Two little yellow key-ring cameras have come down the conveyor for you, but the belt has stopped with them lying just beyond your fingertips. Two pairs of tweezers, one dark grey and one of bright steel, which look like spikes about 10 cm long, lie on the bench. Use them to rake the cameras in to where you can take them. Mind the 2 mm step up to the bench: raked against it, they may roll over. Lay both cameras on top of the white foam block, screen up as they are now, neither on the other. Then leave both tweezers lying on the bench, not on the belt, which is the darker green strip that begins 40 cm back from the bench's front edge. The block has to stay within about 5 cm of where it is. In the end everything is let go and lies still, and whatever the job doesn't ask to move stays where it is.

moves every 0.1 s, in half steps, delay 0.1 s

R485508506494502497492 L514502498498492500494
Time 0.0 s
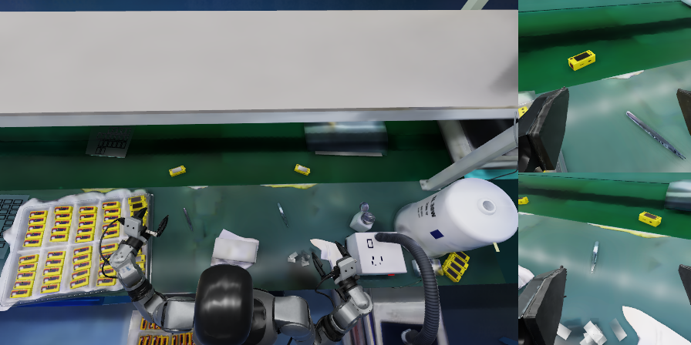C565 R555717281461526588592505540080e542724215 L416721312533527590594494467080e423727237

R472518511489504495492 L529504495494486501494
R455532523483506490482 L547508492490478503487
R446542530479506487486e493500493 L552512490488472503490
R452536526481504490493e499498494 L545512491490476503495
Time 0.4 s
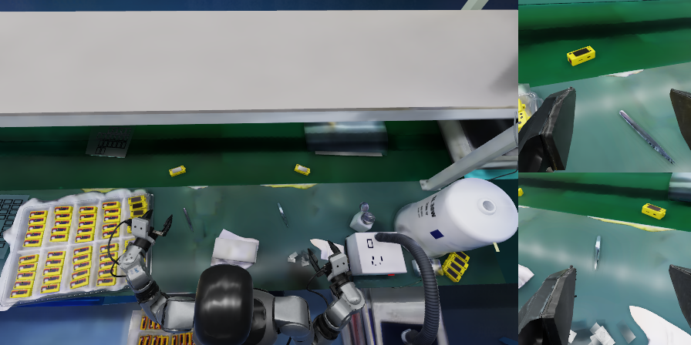C565 R550721284464533587593504537063e541725215 L421722311524531592597494477068e426729237

R454540531483504492488 L539518493488476503489
R455544539483506492489 L537526492486474502490
R461542536485504492494 L535524494488478503495
R459542537487502494490 L531530494488478503489
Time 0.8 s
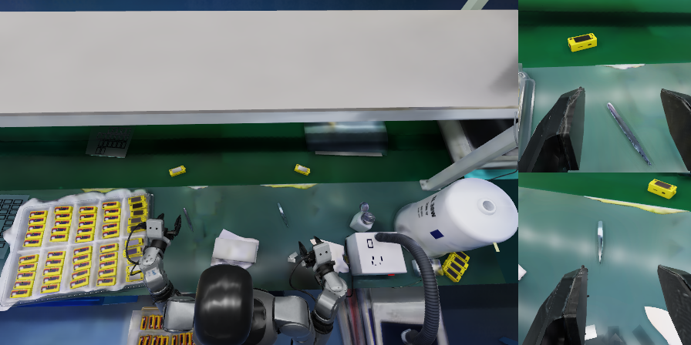C565 R543729290470545584595503532049e541725216 L428725310509537592600493493056e433733239

R454542545489502493490 L529538494488474503489
R463536540491502493495 L529534494490478503495
R463540538493500493493 L541532495492486501490
R466546544495500495494 L536538498492482501490
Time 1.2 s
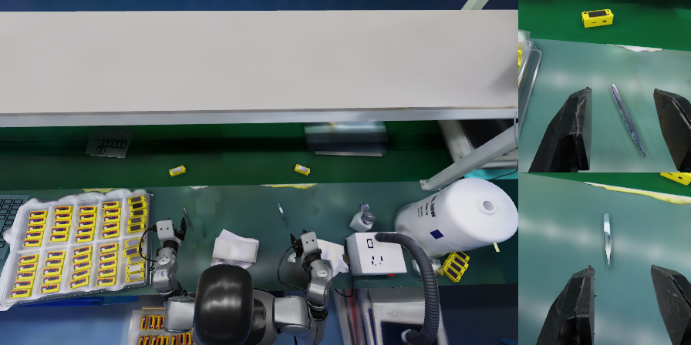C565 R536736297473552581595502531038e543727222 L430732309492545589599496511043e439735239

R471542541 L528532499494482501495
R473536539 L516534500494482503500
R475530537 L510538499494482503500e513502473
R475526537e497504522 L512540501494486501500e507500475
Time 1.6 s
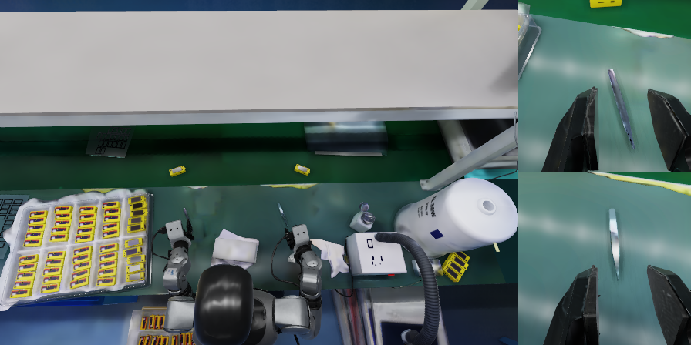C565 R532743304474555580595502530034e541729227 L433739308480550584597498524036e446737237

R480520530e500502518 L518530504496492498500
R481514524 L518522504498494498500
R481508520 L512522501498494500500
R484506518 L508520501498494500500
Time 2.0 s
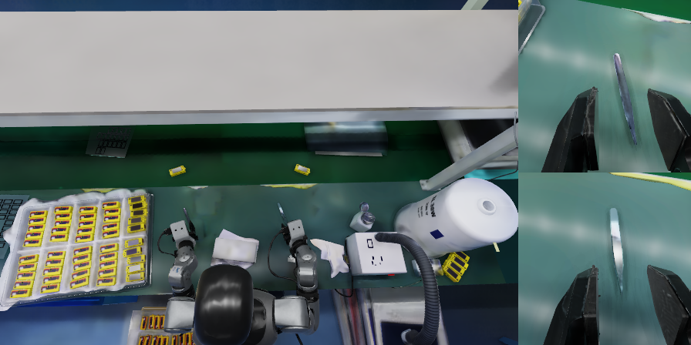C565 R530748308475555579595500530034e541730230 L434745308474552581595500531036e447737233

R486502516 L510516503498494500500
R488500515 L510512501
R490500513 L508512501498498500500
R490498513 L508510501498498498500
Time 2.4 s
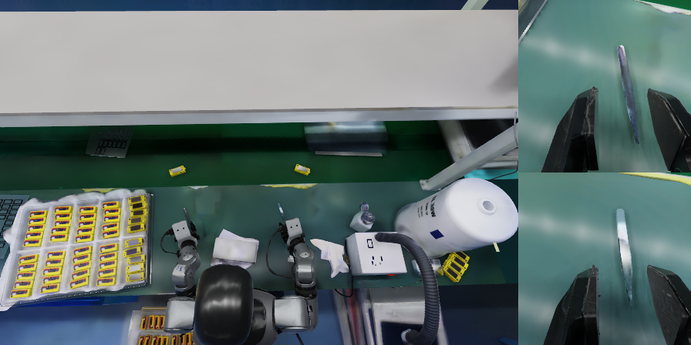C565 R528750310474555579595501531034e540730231 L434748308470553579594501535036e448737232

R488498513 L508510501498496498500
R490496513 L510508501e497500496
R493494511 L510504503e492500497
R493492509 L514502504
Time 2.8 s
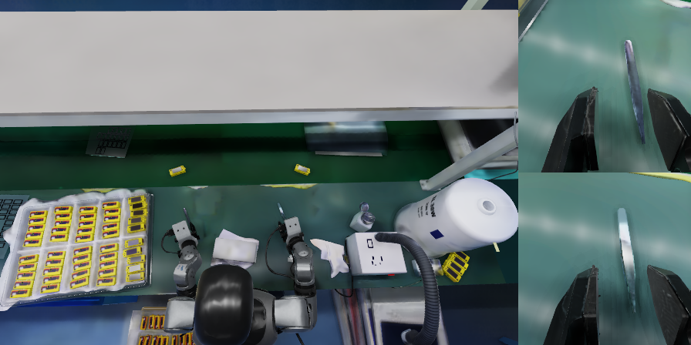C565 R528751311474556579595501530034e539730232 L433749308466554577592502539036e449737232

R493492507 L516500504
R493490505 L514500502
R493490505 L514500502
R493490505 L510500501
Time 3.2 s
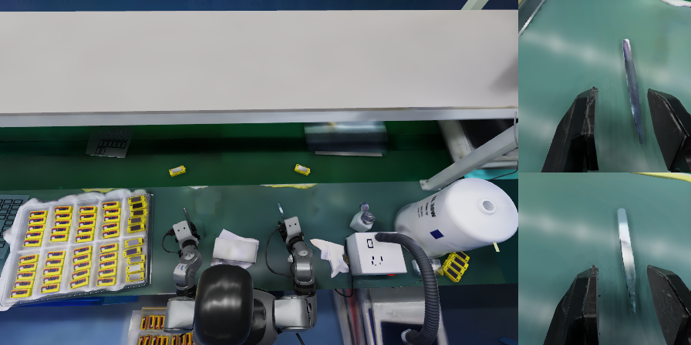C565 R527751312474556579595501530034e539730232 L434750308467554577593502538036e448737232

R495490505 L506500501
R496492503
R498496502
hold
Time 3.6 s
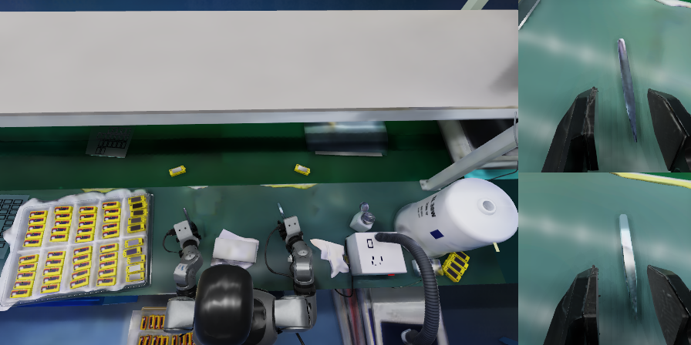C565 R527750312473554580595501531034e539731232 L434749308468554578593501537036e448737232

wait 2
R504502500500498500500 L502502498500506500494
R506504499500496500500 L506504499500510500494
R510508499500494500500 L508504499500514500500
R510508497 L508500501502512500500
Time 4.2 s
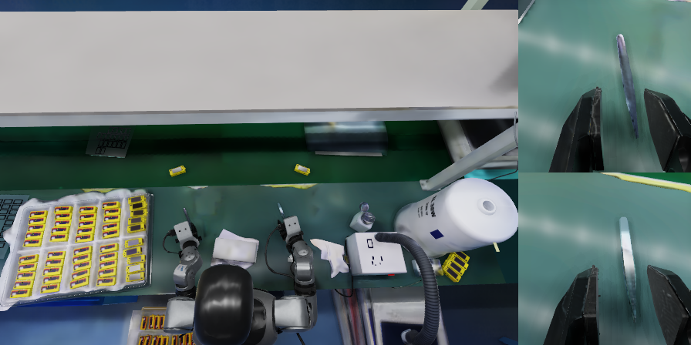C565 R527750313472553580594500533034e540730232 L435750308471555578594501534031e447736231

R512510497498496502495 L508502499502512500500
R513510496498496502495 L508502499502512500500
R515512496 L508504499502512502500
R510508497 L506504501500508500500
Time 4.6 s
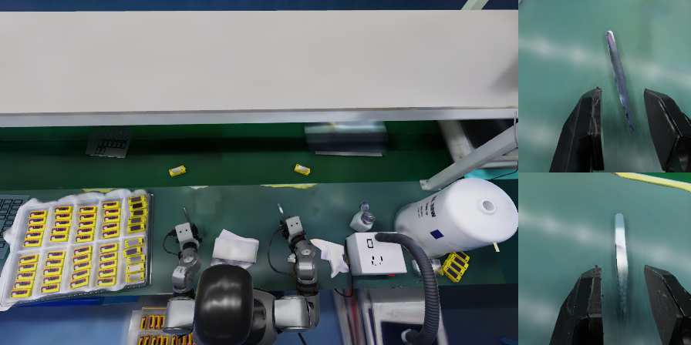C565 R529751313470554579594499535030e541730232 L437751307477554581596501527031e444736229

R508510497 L502506500
R508512497 L498510500
R508514497 L498510500
R506514497 L498508500
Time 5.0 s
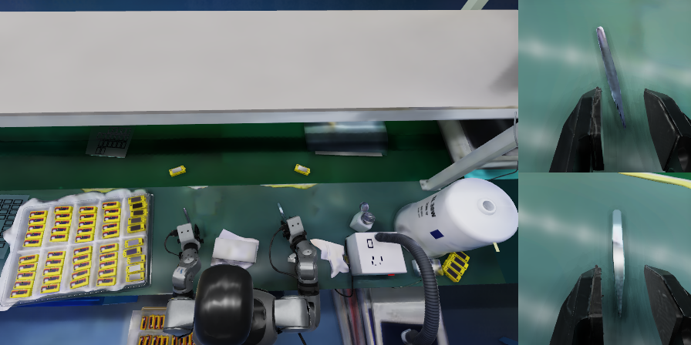C565 R530752313470553579593500536030e542730232 L438752307480554581597500524031e444736228

R506514497 L496508500
R504514497 L492510499e487496492
R503516494 L492512499e487496492
R503514494 L496508501
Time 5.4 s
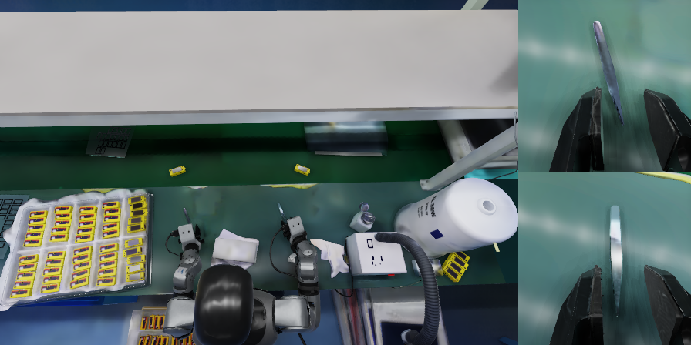C565 R530754313470553579593500536030e542730231 L438754307480554582597500523031e443735227

R502514496 L498508502
R502516496 L496510500
R502516496 L494510499
R502514496 L494512497
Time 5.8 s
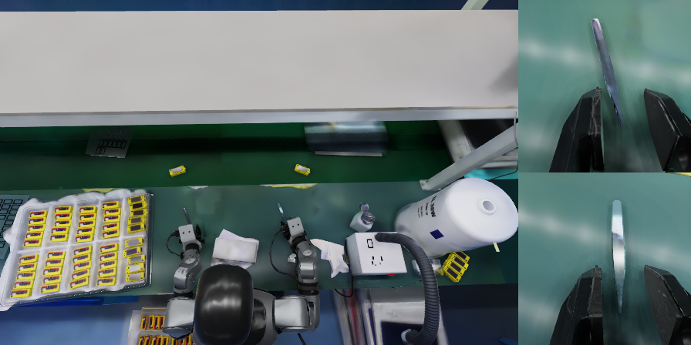C565 R530755313469553579593501536030e541730231 L439755308481553582597499524031e442735226

R503514494 L492514497
R500500500500500500500 L500500500500500500500
hold
hold
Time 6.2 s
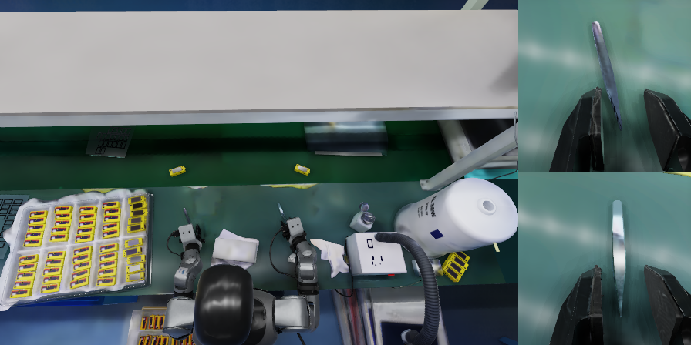C565 R530755313469552580593500536030e541730231 L439755308480552583597498524031e442735226

hold
R500502500500500500471 L496502500500500502469
R500502500500500500471 L496502500500500502469
R500502500500500500486 L498502500500500500485
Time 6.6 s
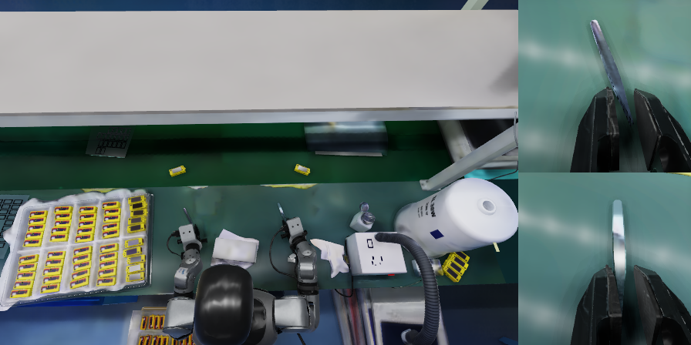C565 R529755313469552579593500536011e541730231 L439755308481553583597498524010e443735226

R502502500500500500493
R502500500500500500493
R502500500500500500493
R500500498
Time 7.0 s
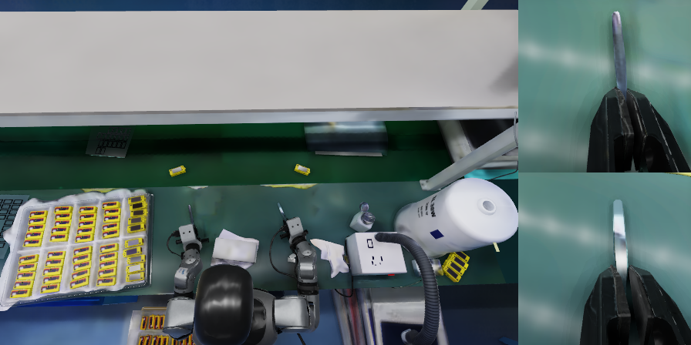C565 R529755313469552579593500536008e541730231 L439755308481553583597498523004e442735226

R500500500
R500500500
hold
R503486504499498492493 L495484505497504510497
R505472509500498486493 L495468511494508517497
R506458515501494474493 L494456517493514527497
R508456519502492468493 L496452520492518531497
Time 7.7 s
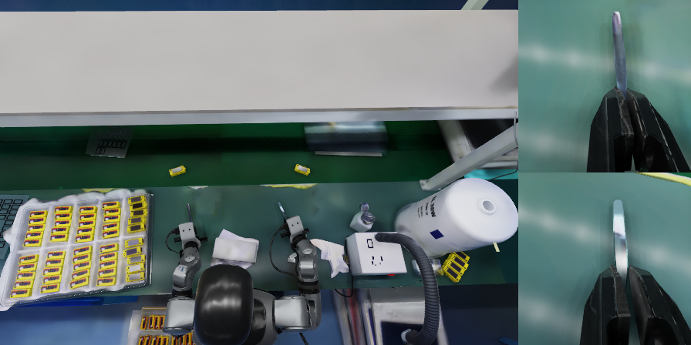C565 R530753314471554579592495538008e543729233 L438752309479553582598506520004e440735230

R511460522501492462493 L491458521490520535497
R513464524501494462493 L491462525488522535497
R519466527501494462493 L486466529487522537497
R523466529501494462493 L488468531485522536497
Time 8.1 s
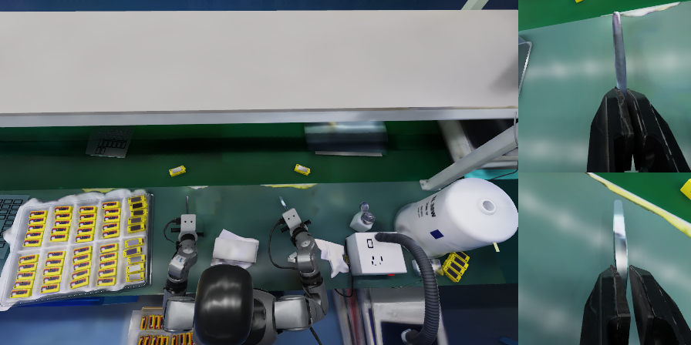C565 R532745318478559578587475543008e549726241 L435744314477553582595529508004e434733241

R524468533501494460493 L486472533485522536497
R524470535501494462493 L484472534486522535497
R528474538501494462493 L481474538486520535497
R532474538501496462493 L483474542486520535497
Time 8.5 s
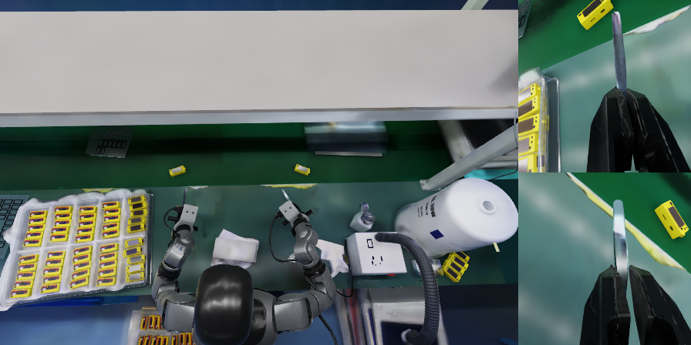C565 R535739324488562577575455548008e554720250 L432738320475554581586550493004e426725252

R533476540501496460493 L478478544485520536497e450420544
R535476543501496460493 L477478543487520537497e453412539
R535478545501496460493 L482482546488520533497
R532476548503494460493 L482482548488520533497
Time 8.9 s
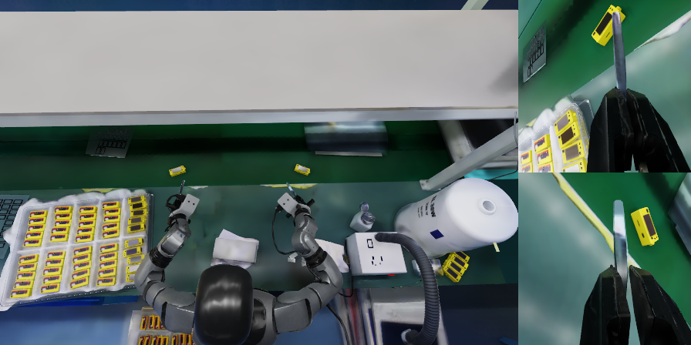C565 R539735331499564577560439552008e556712258 L428733328473554580569568477004e418712260

R532478548505494460493 L478484548490520535497
R534480549505494460493 L470482549491518537497
R532482548505494460493 L472484551493518537497
R532482550505494458493 L469482553493518537497
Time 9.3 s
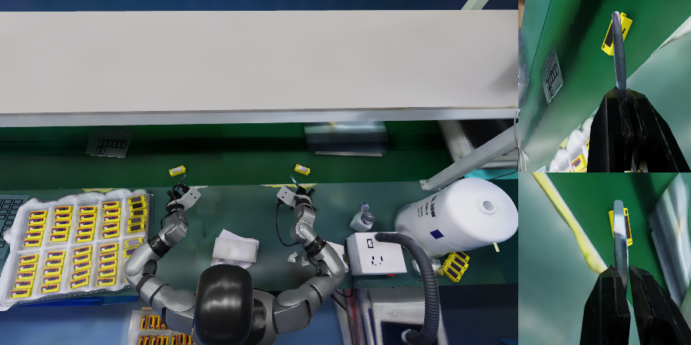C565 R543733339508563577541427555008e556706264 L425732336473556578550578462004e417700265

R532486548505494458493 L470484551493518539497
R530486548507496459493 L470482551495518540497
R525492545507496461493 L476486547495516538497
R519492541506496467493 L484486544498516532497
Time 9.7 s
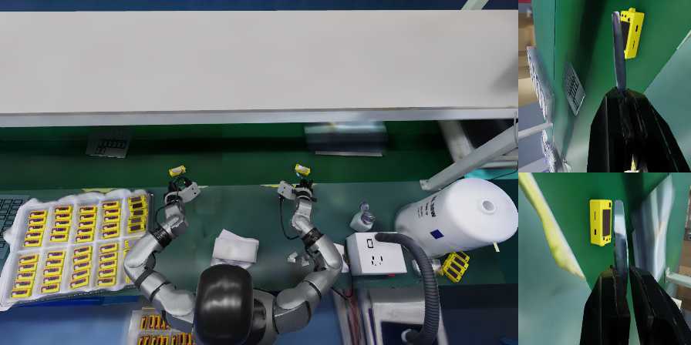C565 R547733346518559578519420556008e554703269 L422733343470555578525583451004e418695270

R520490535506496470493 L485484538501512526497
R517486526506498483493 L486478529504506517497
R511484524507500489493 L493476527507504511497
R509484521509500491493 L495474528507504507497
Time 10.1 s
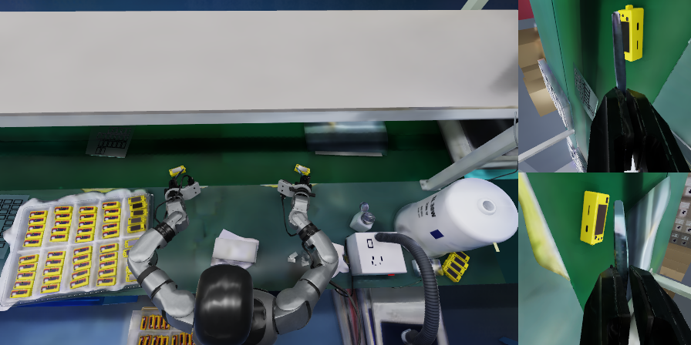C565 R549735350524557579506418557008e551703272 L421735346469555578509583445004e421694272

R507482521509500491493 L495474528507502505497
R507482521507500491493 L495472528507502505497
R507480521507500493493 L495472526507502505497
R507480521507502493493 L495472526509502505497
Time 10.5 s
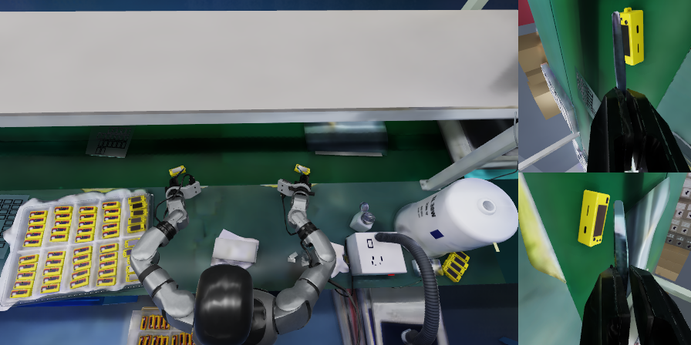C565 R549736352525555579502418557008e550703273 L421736349469555578505582444004e422695273

R508482519507502493493 L495474526509502505497
R506480517509502495493 L495470524510500503497
R508478513508500497493 L496470520508500503497
R506476513508500497493 L496468518508498501497
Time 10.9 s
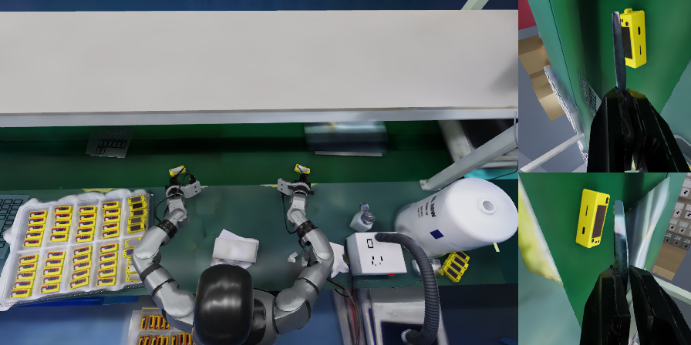C565 R549737353526554580499418557008e549703274 L420737350469554578501582443004e423695274

R507478511506502499493 L498466516510498499497
R509478509506504499493 L498466516510498499497
R507478509506502499493 L498466516510498499497
R505482509 L497474512508498499497
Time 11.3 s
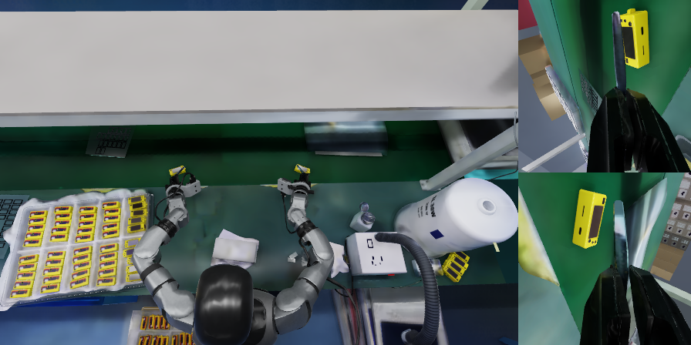C565 R549736354526554580499417556008e549703274 L420736351469553579501583444004e423695274

R503486506 L495484507
R503490504 L498490504
R502496502 L498494504
L500496502
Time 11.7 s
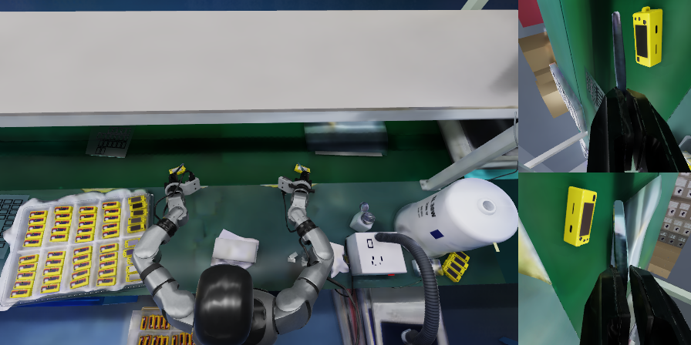C565 R550734355527552581499416554008e549703274 L420734352469552580502584446004e423694274

hold
hold
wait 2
R503506504 L493506505
R505512509 L487512508
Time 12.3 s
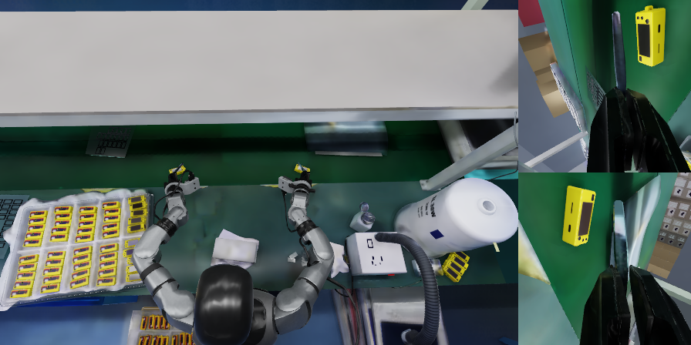C565 R550734355527552581498416554008e548703274 L420733352469551580502585447004e424695275

R510524515 L474520515
R510532517 L472530517
R508526513 L478524513
R507526509 L480522512496498500497
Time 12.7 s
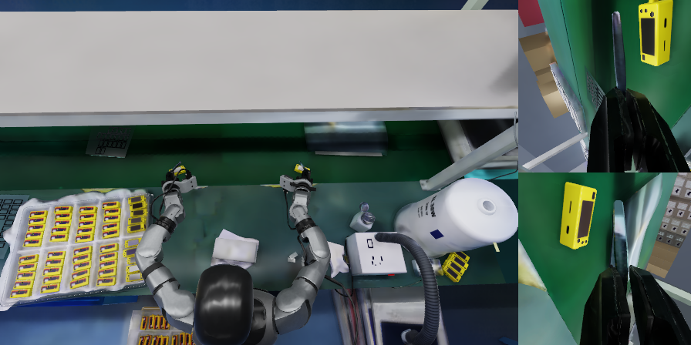C565 R552737358527551582498415553008e546704276 L416736355469551580502585447004e425696275

R503524508 L481522510
R501526506 L481526508
R502518502 L484520502
R500516500 L492520499
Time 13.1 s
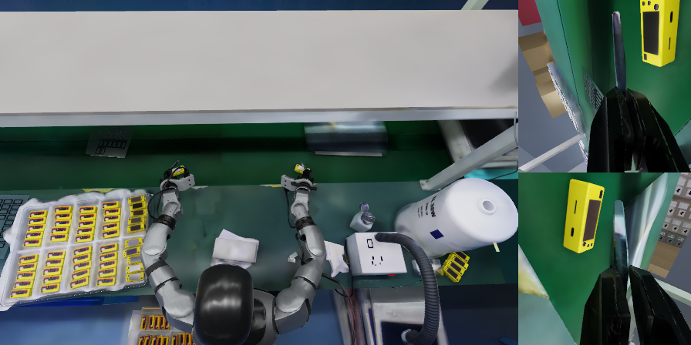C565 R553740359527551582498415553008e543704277 L413738357469551580503585447004e428698277

R496516500 L496520498
R494518499 L499522496
R494518499 L499520496
R494514499 L499518496
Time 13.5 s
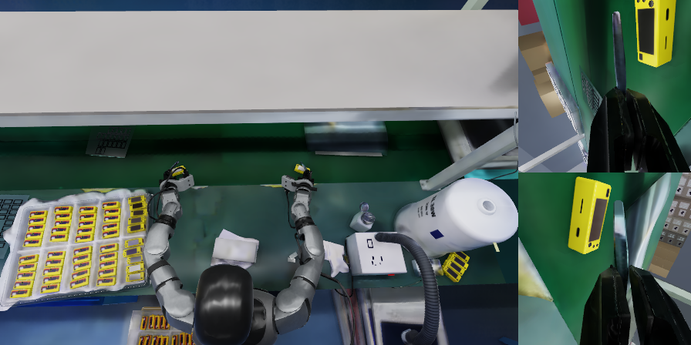C565 R554742359527551582498415553008e542705277 L412740358468551580503584447004e429699277

R494514499 L500518498
R492512499 L499518496
R492514499 L499520496
R494510499 L499516496
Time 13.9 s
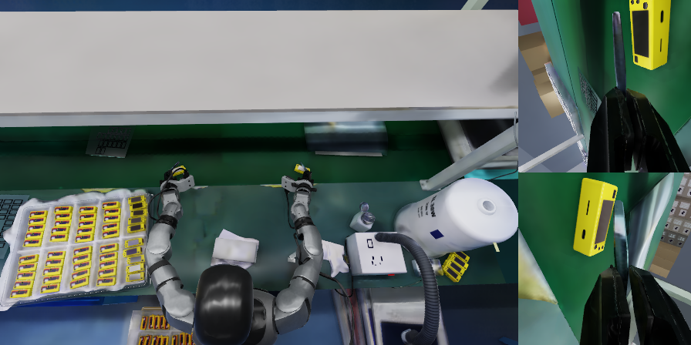C565 R554743359527551582498415553008e541705277 L413742358469551580503585447004e430700277

R494508499 L497512496
R492508499 L499510496
R492508499 L500510496
R492506499 L499510496
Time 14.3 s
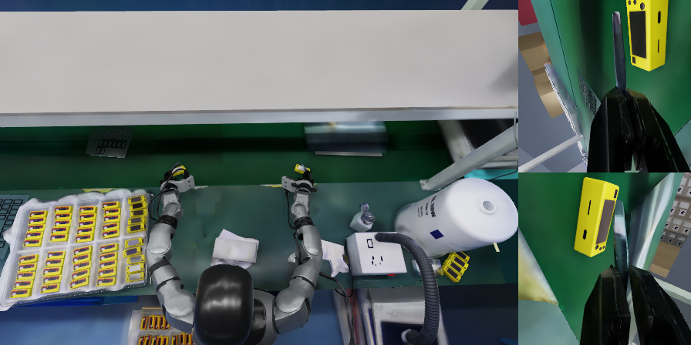C565 R554744359528551582498415553008e541705277 L412742358469551580503585447004e430701277

R492506499 L500510496
R494506499 L500508496
R496506498 L500506496
R496504498 L500504498
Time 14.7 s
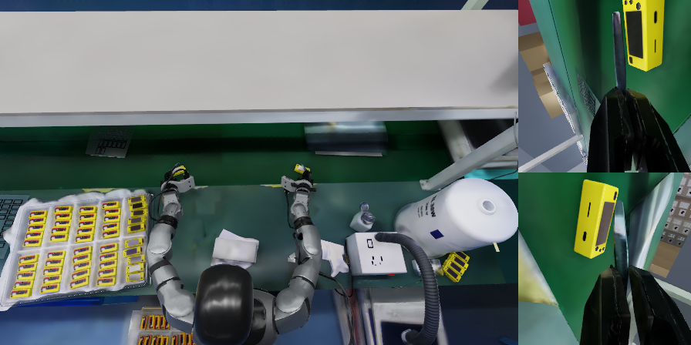C565 R554744360528551582498415553008e541705278 L412743357468552579503584446004e430701277

R496504498
R500504498
R502504498
R502504498
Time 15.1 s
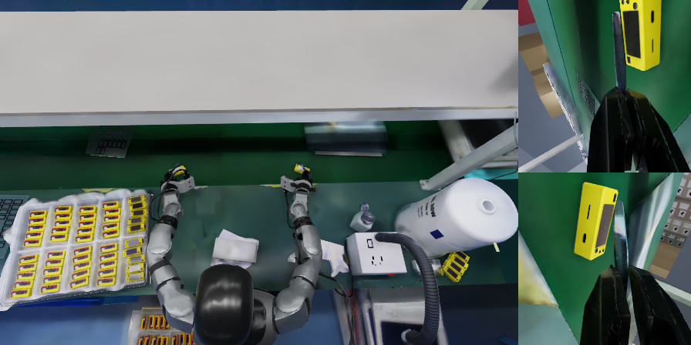C565 R553744360527551582498415553008e541705278 L412743357468552579502584446004e430701277

R502504498
R502504498
hold
hold
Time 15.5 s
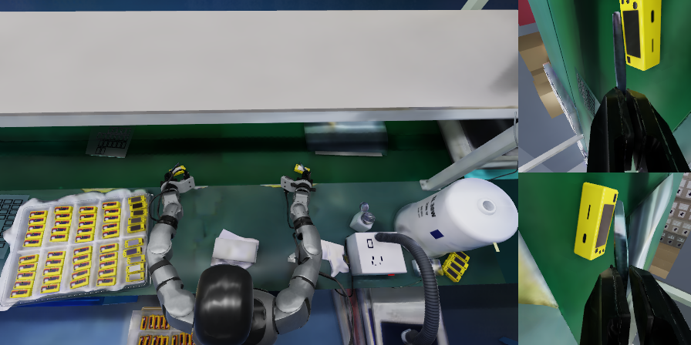C565 R553744360527551582498415553008e541705278 L412743357468552579502584446004e430701277

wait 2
R499502496 L500500498
R499502494 L501500494
R495500489498502500493 L503500490
R496500487 L502500486
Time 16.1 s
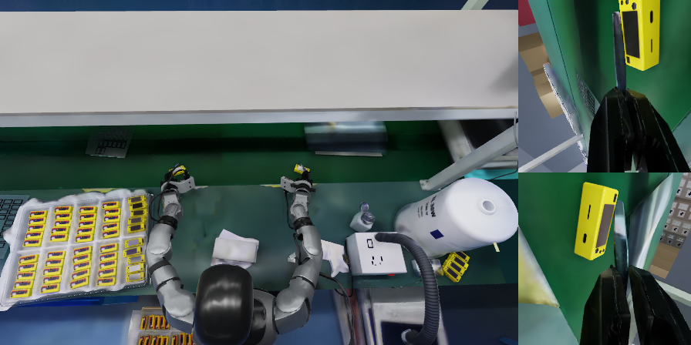C565 R553744359527551582498415553008e541706277 L413743357468552579502584446004e429701277

R496500487 L502500484498498500497
R494500487498500502493 L504500484
R494500485496500501493 L504502482494498497497
R492500483 L504502480494498497497
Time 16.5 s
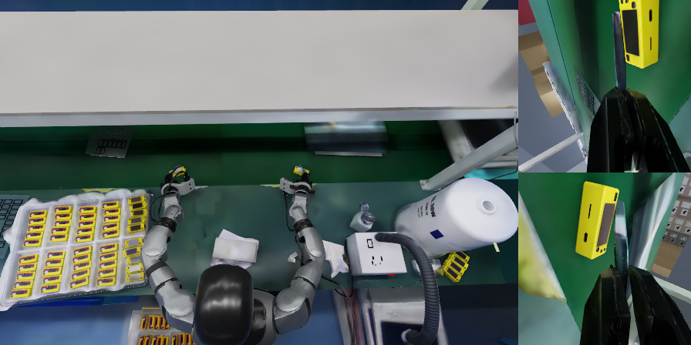C565 R552744357527552581499416554008e544706276 L413743355468552579502584446004e427700276

R492500481496500501493 L507502479494500497497
R490500481494498501493 L507502479494500497497
R490500481494498501493 L509504477492500497497
R491500479494498501493 L509504477492498497497
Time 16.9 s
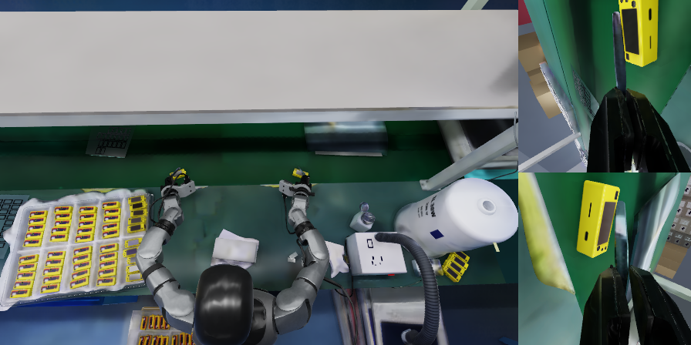C565 R551744354527554580500417556008e546706274 L414742352468554578503583444004e424698274

R493500477494500503493 L509504473491498495497
R495500477492500503493 L509504473491500495497
R496502483494500501493 L508504481492500497497
R498502484494500501493 L506504483494500497497
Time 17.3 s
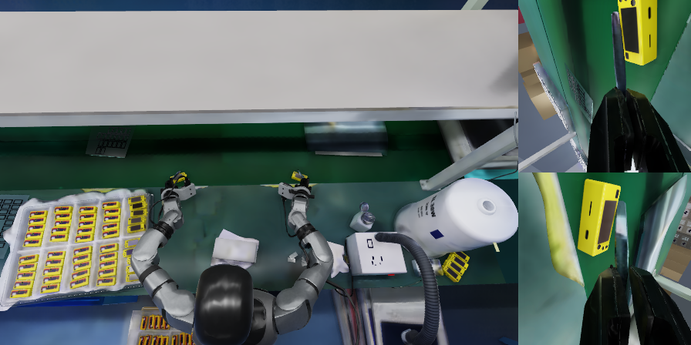C565 R550743351526558577501420559008e549706272 L415742348469557576504580441004e422697272

R500502484 L504504482495500495497
R502502484494500501493 L504504482493500495497
R504502484 L504504484493500495497
R503504488 L503504488494500497497
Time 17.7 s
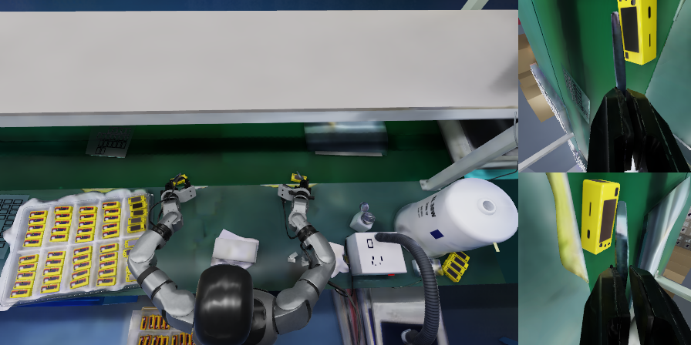C565 R550743349525560576501421561008e550705271 L415742346469559574505579439004e420696271

R506504487496502501493 L501504488
R506504487 L502504486494500497497
R506504485494502501493 L500504484494498497497
R508504487494502501493 L500504486494498497497
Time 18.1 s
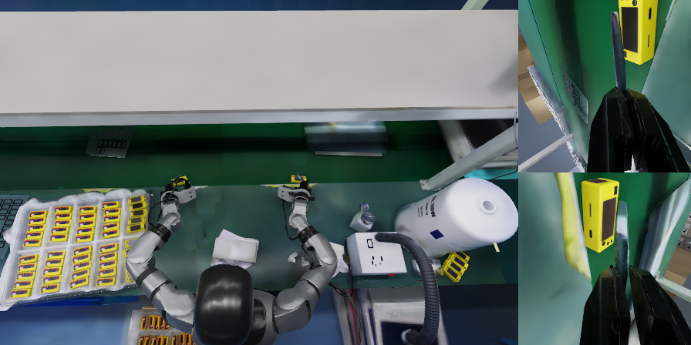C565 R549743347524560576501422562008e551705271 L416741344470561574505578438004e419695271

R507504489 L497504490
R509504493 L497504494
R509504493 L497504494
R509504495 L497504496
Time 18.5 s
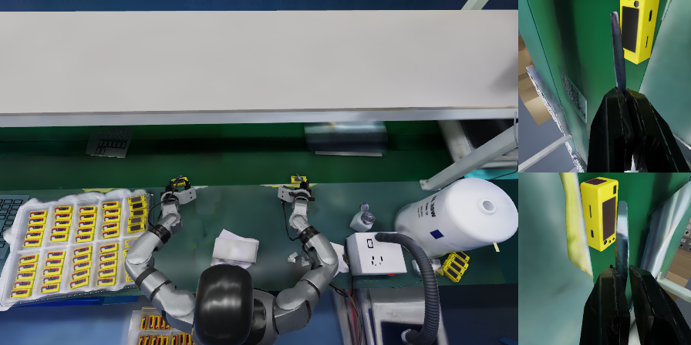C565 R549743347524562575501422563008e552705270 L416741343471561573505578437004e419695270

R509504495 L497504496
R509504495 L497504496
R507504495 L499504496
R507504495 L499504496
R507504495 L496504498
R506504497 L496504498
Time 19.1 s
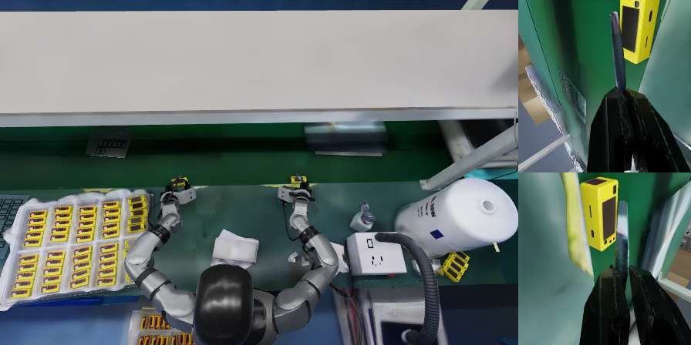C565 R549743346524562575502423563008e552705270 L416741343471562573506577437004e419695270

R506504497 L498502498
R506504497
R504504497
R504504497 L498502498
R506504497
R506504497
R506504497
R504504497
R506498501501508508493 L498494502503494492497
R506490503504512515493 L497488506506490485497
R505480507509518525493 L501478508509484475497
R503468510512522532493 L503468512514480467497
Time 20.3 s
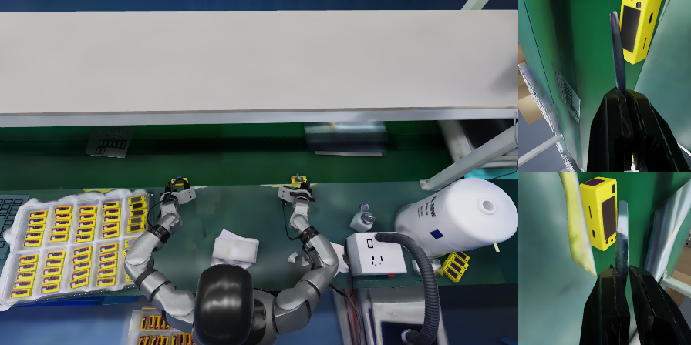C565 R550743346523563574508423563008e552705270 L416742343472564571513576437004e418695270

R501462510516524536493 L504464513519476464497
R497460510517524538493 L506458513523476464497
R493458509522522537493 L511456511526478465497
R491456507524522537493 L513458506526478465497
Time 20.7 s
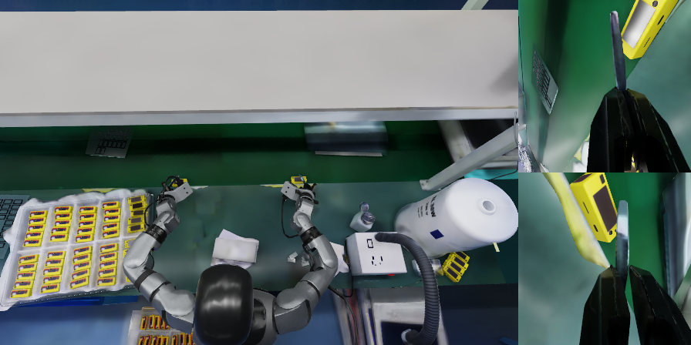C565 R551742344521568571535427559008e552707269 L414741341473567569540573444004e417695268

R492460499524524535493 L518462502526480465497
R492462497524524535493 L518464498526478465497
R495468491524524535493 L519468492528478465497
R497470490526524535493 L519470490528478465497
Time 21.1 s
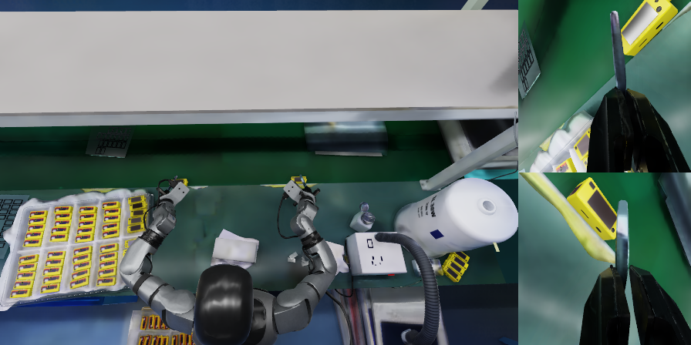C565 R551742340517568572559435547008e552711266 L416740337476567570562566458004e415697264

R498474486526524535493 L520472488528478465497
R498476484526524533493 L520474486531476463497
R500480482524524533493 L520478484531476463497
R500484482524526533493 L522476487531476463497
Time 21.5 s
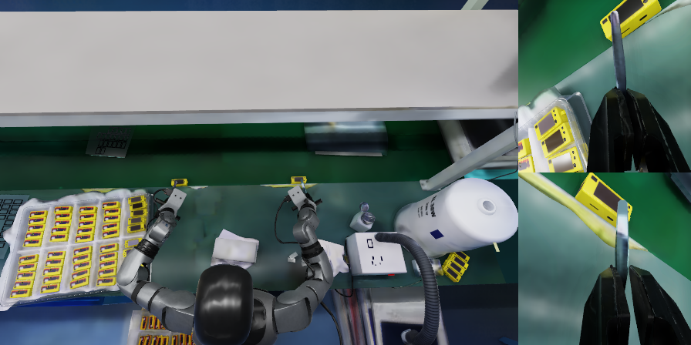C565 R550744334513566574579448532008e550718259 L418744330479567571580554473004e412702258

R502488480524526533493 L522478489530476465497e497540459
R505492478524526531493 L520484486530474465497e501544456
R506494481524526531493 L516486488533472464497
R502496484524526531493 L513486490532472466497
